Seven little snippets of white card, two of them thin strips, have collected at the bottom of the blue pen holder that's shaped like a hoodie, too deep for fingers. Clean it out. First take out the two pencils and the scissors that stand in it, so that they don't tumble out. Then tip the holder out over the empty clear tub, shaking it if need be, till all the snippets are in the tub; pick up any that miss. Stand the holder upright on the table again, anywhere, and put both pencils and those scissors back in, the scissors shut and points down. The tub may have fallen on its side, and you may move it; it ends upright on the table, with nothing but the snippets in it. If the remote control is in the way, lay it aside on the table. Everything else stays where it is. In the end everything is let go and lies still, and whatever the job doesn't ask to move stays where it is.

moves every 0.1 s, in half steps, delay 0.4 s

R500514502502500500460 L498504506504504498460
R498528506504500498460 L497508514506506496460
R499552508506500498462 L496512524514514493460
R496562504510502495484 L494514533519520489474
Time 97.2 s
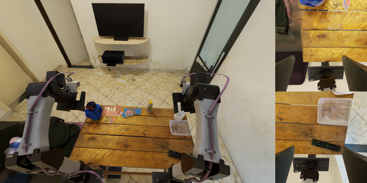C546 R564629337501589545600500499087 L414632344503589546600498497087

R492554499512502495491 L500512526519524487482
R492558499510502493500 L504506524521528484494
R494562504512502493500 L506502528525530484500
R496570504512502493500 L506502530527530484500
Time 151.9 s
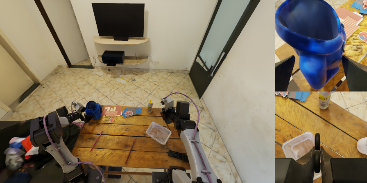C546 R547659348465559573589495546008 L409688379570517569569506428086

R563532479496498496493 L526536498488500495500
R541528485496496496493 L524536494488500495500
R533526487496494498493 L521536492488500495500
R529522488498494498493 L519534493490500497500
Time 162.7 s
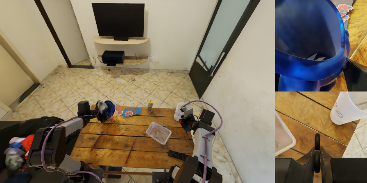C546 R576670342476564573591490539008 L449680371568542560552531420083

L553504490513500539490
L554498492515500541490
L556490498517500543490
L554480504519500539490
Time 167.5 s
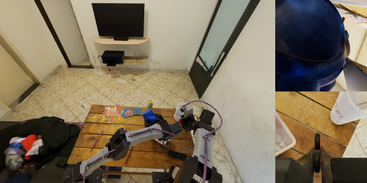C546 R576670342476564573591490539008 L524673355478559578416530454083

hold
hold
L494502500498498494490
L492504499497496488490
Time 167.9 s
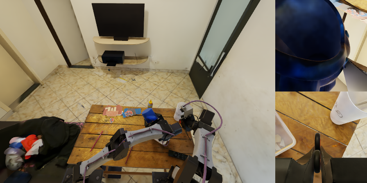C546 R576670342476564573591490539008 L524672356477557579416529455083

L484504497492494477490
L477496494489490463490
L469486494488486449490
L464482499488484443490
L460488499484482443490
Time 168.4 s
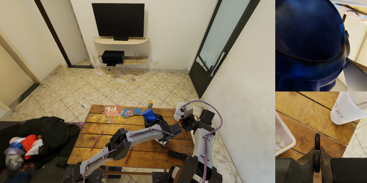C546 R576670342476564573591490539008 L524676356478557579416530455083

L462498497482484443490
L469506492480484443490
L473506488480486443490
L479504488480486441490
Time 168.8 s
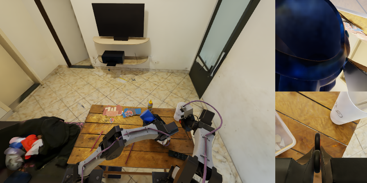C546 R576670342476564573591490539008 L520675355488564576428547449083

L483502487480486441490
L485502487480486441490
L485504485480488441490
L483506485477488440490
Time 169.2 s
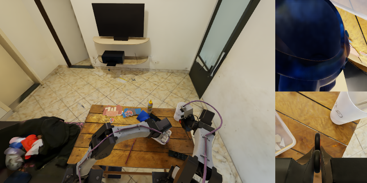C546 R576670342476564573591490539008 L515677355500569572446561442083

L481506487475490440490
L475504492475492440490
L471504492474494442490
L471506490472498442490
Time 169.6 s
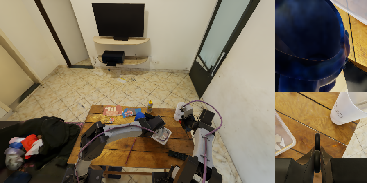C546 R576670342476564573591490539008 L511679354516571568471569434083

L473506490471500440490
L477506488471502440490
L479506488471504440490
L481506485471504440490
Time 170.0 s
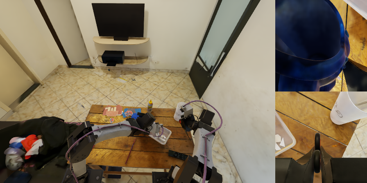C546 R576670342476564573592490539008 L505680355528571565491569429083

L483506483471506438490
L485504481473508438490
L486502479473510438490
L488500477473510438490
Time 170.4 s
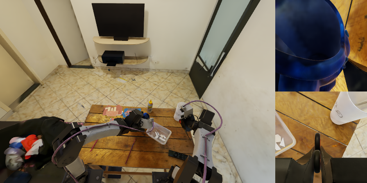C546 R576670342476564573592490539008 L496682357544565561515562423083

L488500477471512438490
L488498475471512438490
L488496475473514436490
L490494473475514436490
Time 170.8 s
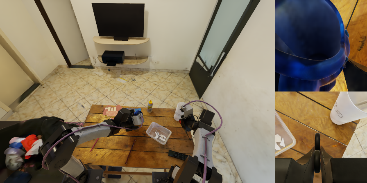C546 R576670342476564573592490539008 L490684359556557560532552421083

L490496469473516438490
L489500467471518438490
L489506465471518440490
L493524462470520448490
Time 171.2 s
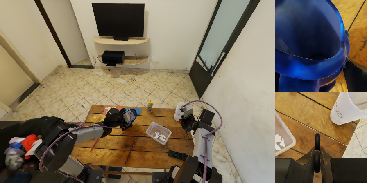C546 R576670342476564573592490539008 L482685361568542560550533420083

L499540456467522456490
L507534455472524468490
L513530457478522478490
L517524461485522485490
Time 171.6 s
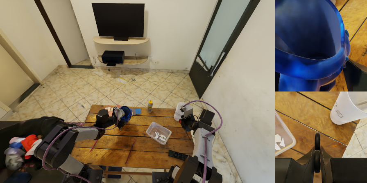C546 R576670342476564573592490539008 L477684363575525561558518421083

L515526465487520489490
L512526467489518491490
L510522471491518491490
L510522471491518491490
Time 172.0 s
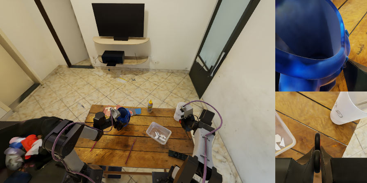C546 R576670342476564573592490539008 L476688361579521558558506419083

L510524471491518493490
L512520469491518493490
L512514469491518493490
L512506469493516492490
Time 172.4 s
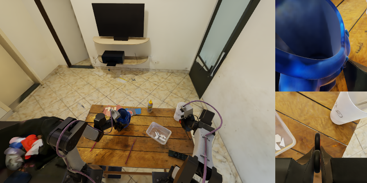C546 R576670342476564573592490539008 L476691361580521557557504418083

L510506471493516492490
L510506471494516494490
L512506471494516494490
L510504473494516494490
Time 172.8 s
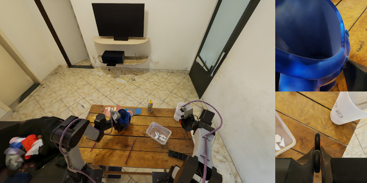C546 R576670342476564573592490539008 L476693361580521557557503418083

L510504477494514496490
L509504481496512496490
L507502487498508498490
L503502492
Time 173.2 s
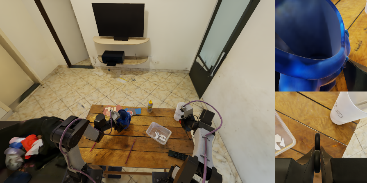C546 R576670342476564573592490539008 L476693360581520555555502417083

hold
hold
hold
hold
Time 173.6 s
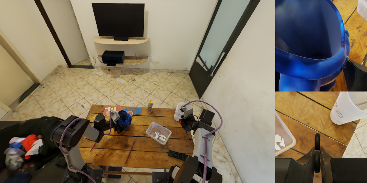C546 R576670342476564573592490539008 L478693357584520550551499414083

L498502502500500500514
L498502502500500500505
L496500500
L494500498
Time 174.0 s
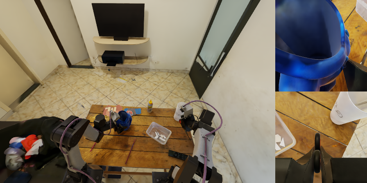C546 R576670342476564573592490539008 L478693357584520550551499414083

L483498493
L475496488
L462488479
L456478475
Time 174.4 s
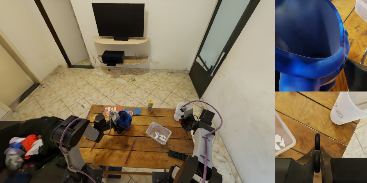C546 R576670342476564573592490539008 L477693357585520549551499414086

L445470468508502501500
L437470461508502501500
L458474471508504501500
R486490503502496504493 L462476475506504506500
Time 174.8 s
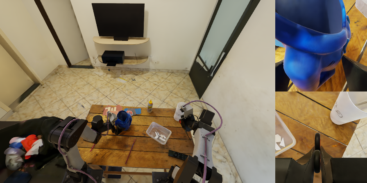C546 R576670342476564573592490539008 L471694354584521550552496415086

R472482504504492506493 L458482471501504508500
R450464508507486512493 L459478483499498512460
R429448511511480515493 L471478494499498516460
R419434516515478515493 L480482505500496520460
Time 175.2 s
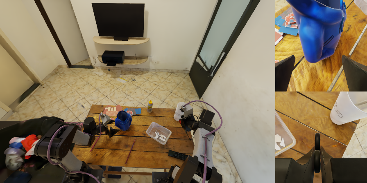C546 R576670342476564573592490539008 L463692349583523551553494416086

R417430514515478517493 L480474526504494522482
R415430512515478519493 L477474538504490526490
R413432511514476521493 L477478538500488528500
R430444507511482517493 L481478536504490524500
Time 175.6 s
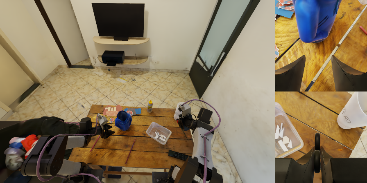C546 R569666343467562571589494546008 L457693342581534547554484417040

R430444505511482517493 L483478535504490524500
R426442506511480519493 L484480529500490524500
R416432508513478519493 L482480529496490524500
R434440507511482515493 L484478531502492522500
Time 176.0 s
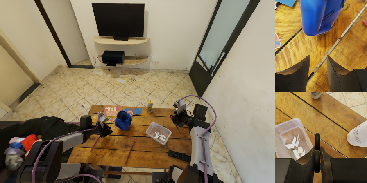C546 R557658345455555570583498555008 L454693343575546547560483422030

R434440505511482517493 L484478531502492522500
R428438505511482517493 L486482525496492524500
R416432506513478519493 L484484525492492525500
R434442501509482517493 L486484529498492522500
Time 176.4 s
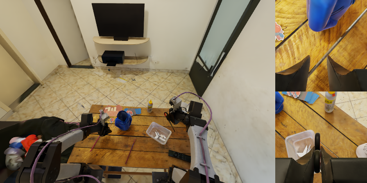C546 R547652347444549567578502563008 L452694344568557546565482426030

R434446501509482517493 L484490527494492523500
R428446503509480519493 L483494519488490523500
R414442504510478521493 L482494521486490525500
R436456499505482518493 L486490523494492521500
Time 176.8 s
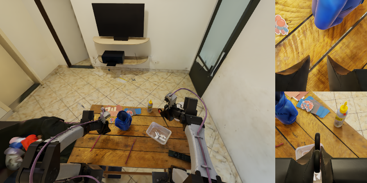C546 R537645349435542564571504570008 L450693345561566544569482430030

R432468501501482518493 L486490523492490521500
R424472506503482518493 L485492519488490523500
R410474505503478520493 L484492521484488523500
R434486499497484516493 L486490523492490521500
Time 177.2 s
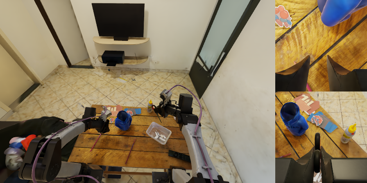C546 R526638350426532559563503577008 L448694345553576538573482434030

R434498499493484515493 L486490523492490521500
R426498504495482516493 L485492517488490523500
R412496505499478516493 L483494519486488525500
R436504499493484513493 L485492519492490521500
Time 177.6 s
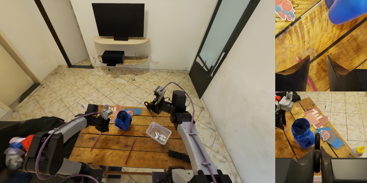C546 R514633352418522552554503584008 L445695345543585531578482440030

R436506499493484513493 L485492519492490521500
R428496503499484514493 L483492517488490523500
R412496503499480516493 L483494517484490525500
R434502501495484512493 L487492519490492521500
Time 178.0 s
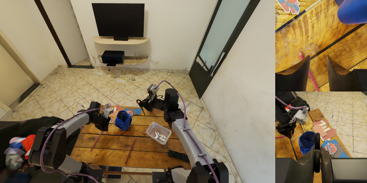C546 R503631354412515545546503589008 L443695345535590525581483444030

R438498503495486512493 L485492519492490521500
R440488505499486512493 L485492517490490523500
R436484503501484512493 L485492517488490523500
R444486504501486510493 L487494517492492521500
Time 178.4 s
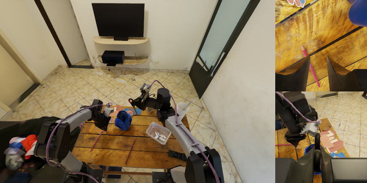C546 R491631355407507536536503593008 L441696345527595515585484450030

R460486503501490508493 L489492519497494516500
R466486501501492508493 L489492517493494519500
R470484500501494508493 L487492513488494521500
R470486500500494506493 L487494515488494523500
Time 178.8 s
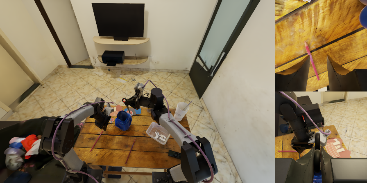C546 R482630357404501529529504596008 L439696345518598508588487455030

R472490502500494504493 L487496515490494521500
R480490502500496504493 L489494517495496518500
R486490501 L487494515492494521500
R490490499 L483494513486492525500
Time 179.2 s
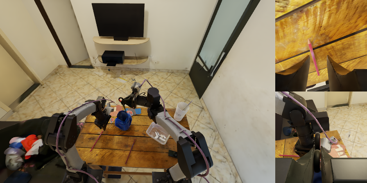C546 R478629357403498525525504597008 L438696345512599500591489459030

R492490499 L485496515486492525500
R492490499 L485496517490494523500
R492490501 L487494517494494521500
R494494500 L491494517497498516500
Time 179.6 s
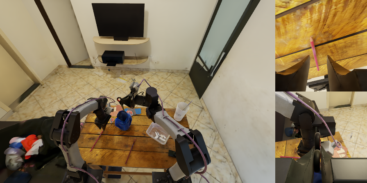C546 R476629357403498524524505597008 L436696345506599491593492463030

R496496500 L493494515501500514500
L495494510503502512500
L497492510503502510500
L499492510503502508500
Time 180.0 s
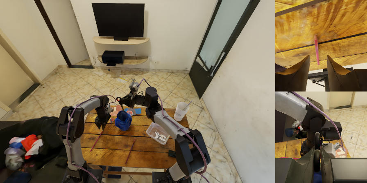C546 R475628357403497523523504597008 L435697345499599484595495468030

L499492510503502508500
L499494508503502508500
L498498504
hold
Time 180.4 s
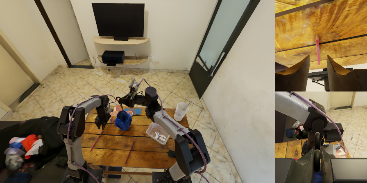C546 R475628357403497523523504597008 L434697346498599484595497468030

hold
hold
hold
hold
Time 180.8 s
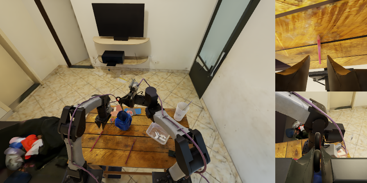C546 R475628357403497523523504597008 L434696347494599485594501467030

R500510498 L500510498
R498518496 L498522496
R495542492 L498534494
R495570488 L495546484
R497604486492500497493 L492548475494502500500
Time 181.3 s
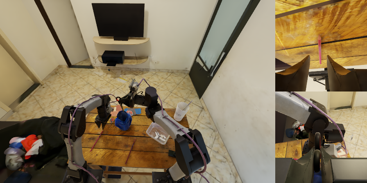C546 R475627357403496523523504597008 L434696347494599485595501467030

R499618486490502495493 L492546473492502501500
R503598490488502495493 L492534479494502500500
R505594490490504495493 L493528481494502500500
R505594490494504496493 L493526481
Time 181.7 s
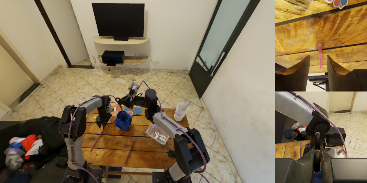C546 R474631356403493521521500598008 L434701348494599487595501467030

R505594490492504497493 L493524481
R505598492490504495493 L493522481494502500500
R507588491492506497493 L493520481
R507580489492506497493 L493518483
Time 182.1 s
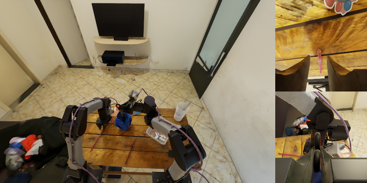C546 R473643354402493520520500598008 L434704347494599487595501467030

R507570491490506495493 L493516481
R508560493492506495493 L493514483
R510550493494506496493 L493514483
R510550493494504496493 L493514483
